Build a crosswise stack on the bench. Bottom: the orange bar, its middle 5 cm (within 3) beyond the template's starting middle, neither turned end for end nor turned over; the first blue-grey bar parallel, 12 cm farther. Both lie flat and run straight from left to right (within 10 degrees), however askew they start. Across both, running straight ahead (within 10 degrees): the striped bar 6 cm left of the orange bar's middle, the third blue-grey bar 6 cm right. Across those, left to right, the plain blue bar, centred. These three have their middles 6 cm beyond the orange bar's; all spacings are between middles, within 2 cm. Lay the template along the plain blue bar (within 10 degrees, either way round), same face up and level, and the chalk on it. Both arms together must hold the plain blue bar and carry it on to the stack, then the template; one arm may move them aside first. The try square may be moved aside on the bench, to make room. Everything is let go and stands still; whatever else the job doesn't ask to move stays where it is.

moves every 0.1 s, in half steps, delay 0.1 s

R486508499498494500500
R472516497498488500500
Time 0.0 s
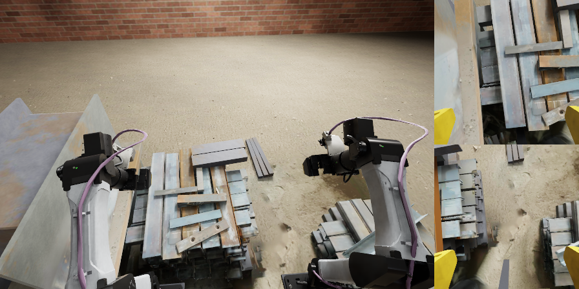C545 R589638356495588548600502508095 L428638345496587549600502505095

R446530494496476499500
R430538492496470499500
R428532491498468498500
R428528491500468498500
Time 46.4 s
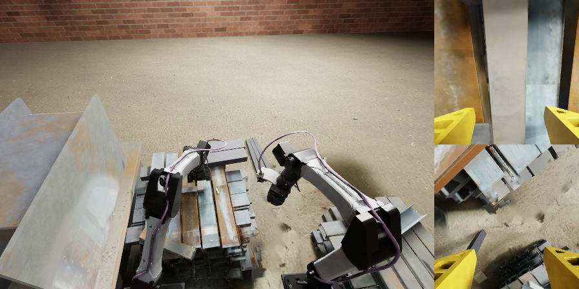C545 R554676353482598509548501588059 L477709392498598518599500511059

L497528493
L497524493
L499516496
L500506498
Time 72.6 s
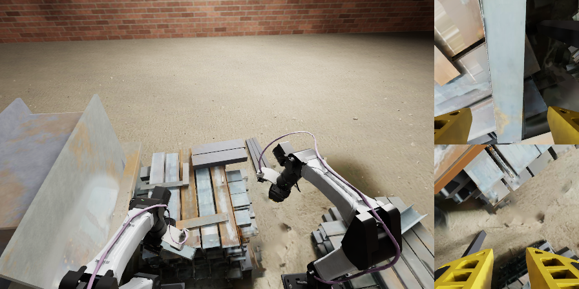C545 R554676353481598509548501588029 L449695317500600499467500406065

L500546502
L499544508
L499536514
L501530516
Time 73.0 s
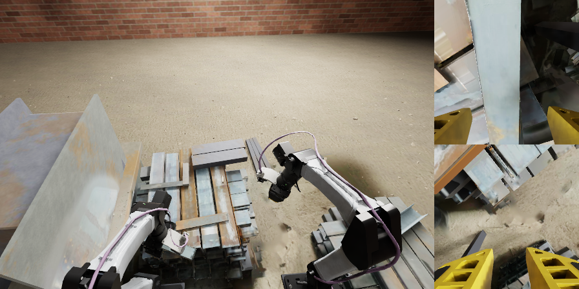C545 R554676353481598509548501588029 L449701316500600498467498406065

L501522514
L502522511
L501524508
L501526506
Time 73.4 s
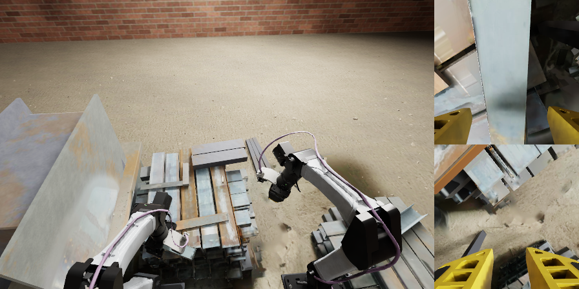C545 R554676353481598509548501588029 L449703317501600500467500406065

L501526506
L501520506
L501514506
L501510506
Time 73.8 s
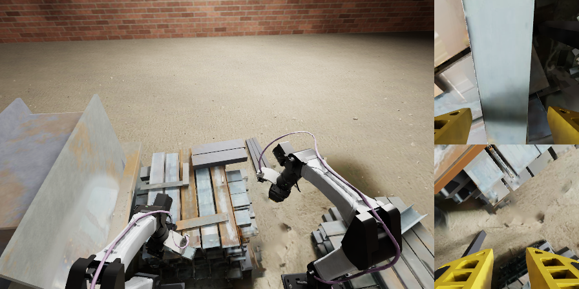C545 R554676353481598509548501588029 L449706317501600500467500406065

L501508506
L499508504
L500508502
L500508502
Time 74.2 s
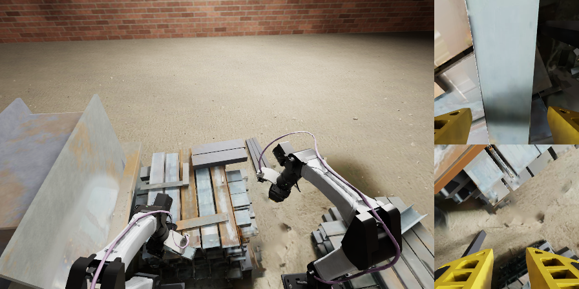C545 R554676353481598509548501588029 L449706317501600500467500406065

L500506502
L500502502
hold
hold
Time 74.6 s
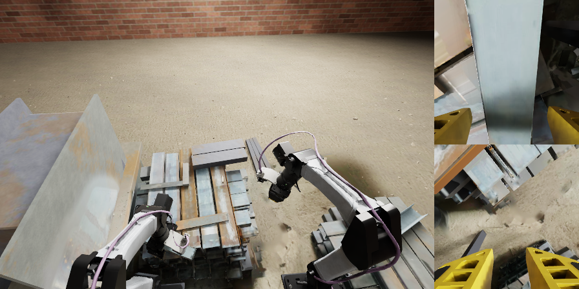C545 R554676353481598509548501588029 L449707318501600500467500406065

hold
L500500500500500500460
L500500498500500500460
L500500498500500500460
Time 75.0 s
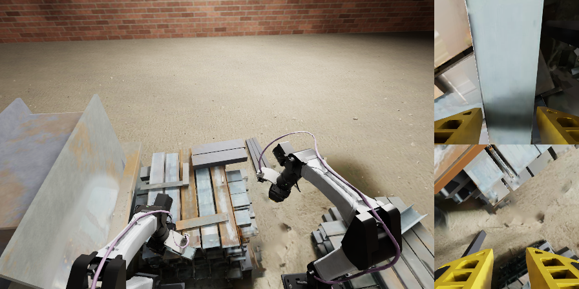C545 R554676353481598509548501588029 L449707318501600500467500406043

L500500498500500500462
L500500498500500500462
L500500498500500500462
L500486498
L500472498
L500454498
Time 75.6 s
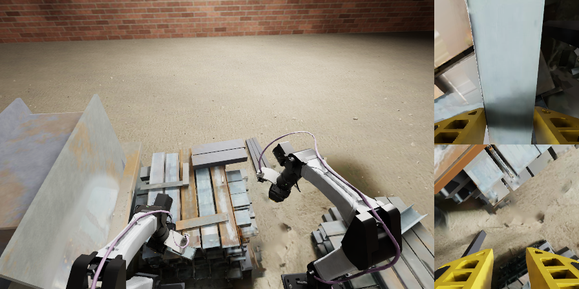C545 R554676353481598509548501588029 L449707317501600500467500406039

L501438504
L510444524504496501490
L516460535504492501490
L527478554502484500490
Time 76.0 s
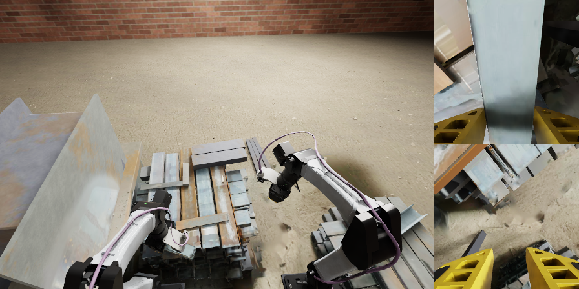C545 R554676353481598509548501588029 L449701318501600500467500405039

L536486571500478500490
L541486587504474501490
L545484598508472499490
L547482600510472500490
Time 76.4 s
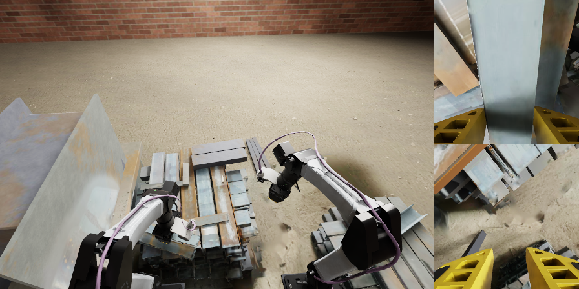C545 R554676353481598509548501588029 L454701327500600496475496403039

L547484602508470499490
L535484577508476499490
L536486573508476499490
L538486574506476499490
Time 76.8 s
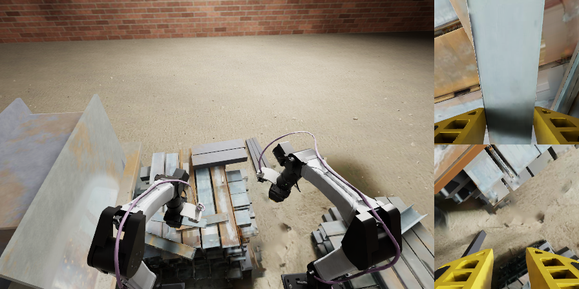C545 R554676353481598509548501588029 L460700340500600498486498401039

L547486590506474499490
L536486570504480499490
L535486565504478501490
L537486566502478500490
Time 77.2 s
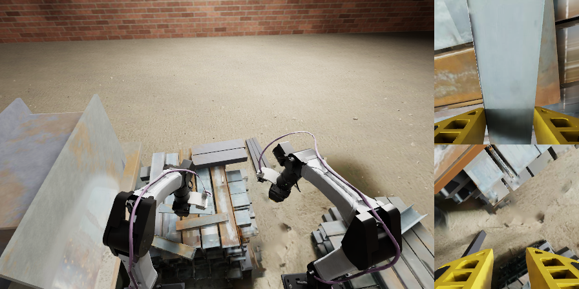C545 R554676353481598509548501588029 L465700351500600499496499400039

L546486581502474500490
L537488564502480500490
L536488561502478500490
L536486561500478500490
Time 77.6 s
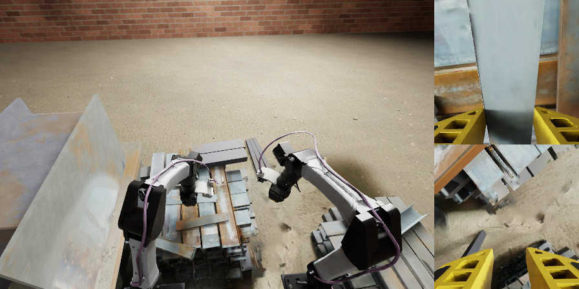C545 R554676353481598509548501588029 L471700362501600500506500400039

L539486566500478500490
L533492553502482500490
L521496528500486502490
L512516510500490502490
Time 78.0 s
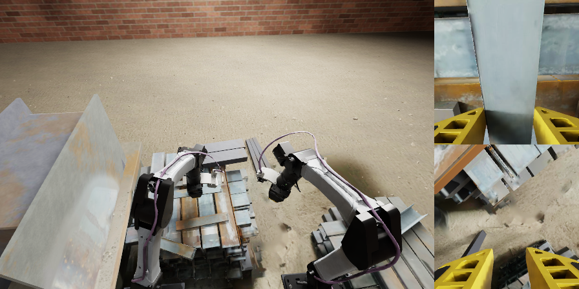C545 R554676353481598509548501588029 L475700372501600500515500401039

L509532508500494500490
L509540508
L509544508
L510540512
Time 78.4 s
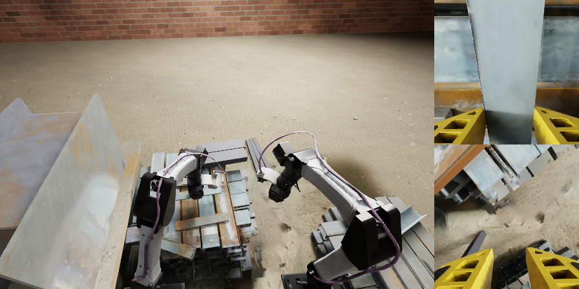C545 R554676353481598509548501588029 L475705371500600498517498402039

L510532514
L512524514506498499490
L510520512
L510520512
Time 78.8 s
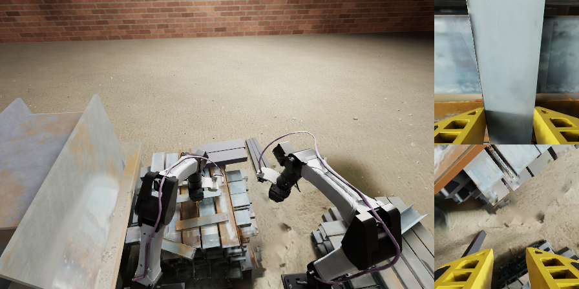C545 R554676353481598509548501588029 L475710371500600498518498402039

L510522510
L508524510
L509518508
L508510510
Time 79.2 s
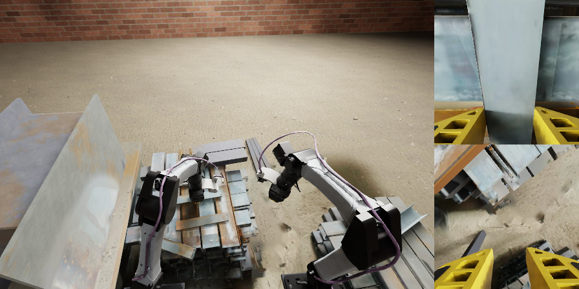C545 R554676353481598509548501588029 L475712371500600499518498402039

L508504510
L508504510
L509502508
L509502508
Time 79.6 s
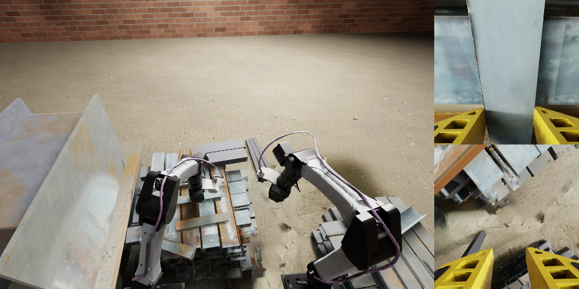C545 R554676353481598509548501588029 L476713372500600499518499402039

L507502507
L505500507
L503498507
L501496506
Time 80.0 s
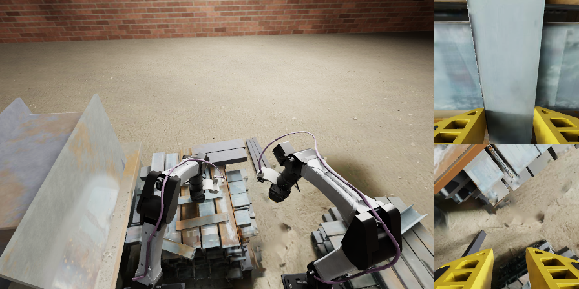C545 R554676353481598509548501588029 L476714372501600499518499402039

L501496506
L501496506
L501496506
L501496504
hold
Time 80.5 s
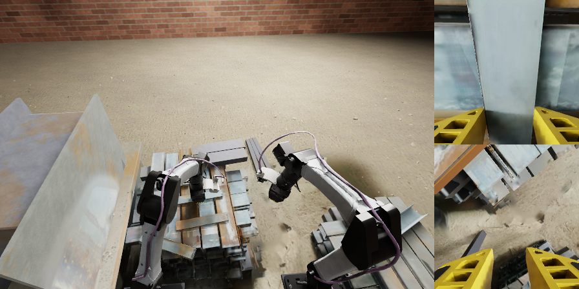C545 R554676353481598509548501588029 L477714372501600500518500402039

hold
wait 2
L498500500500500502521
L498500500500500502521
L498500500500500502519
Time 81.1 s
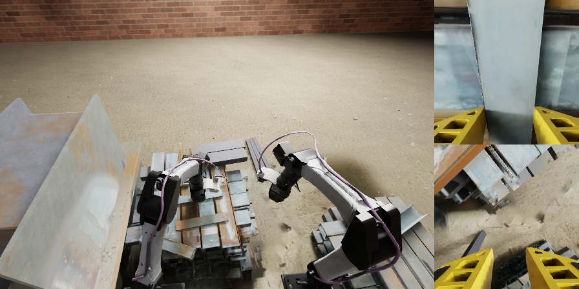C545 R554676353481598509548501588029 L477713373501600500518500402049

L497504493
L497506491
L497506491
L497494491
L497482491
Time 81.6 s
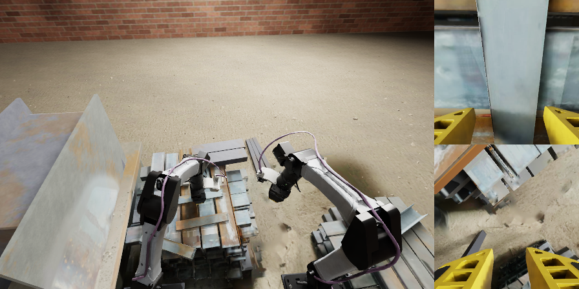C545 R554676353481598509548501588029 L477713373500600501518501402058

L497454493
L498424498
L491408484502506498500
L480402462502510498500
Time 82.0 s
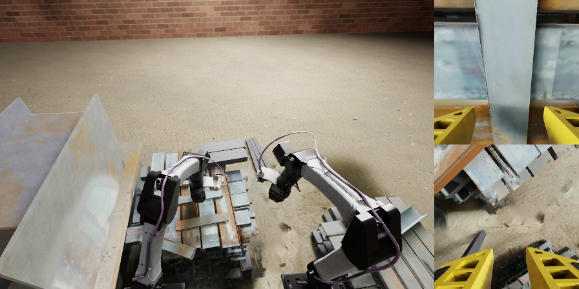C545 R554676353481598509548501588029 L477709373499600499518499402058

L467422435502516498500
L458446417500520498500
L456472415498522500500
L455486421500524498500
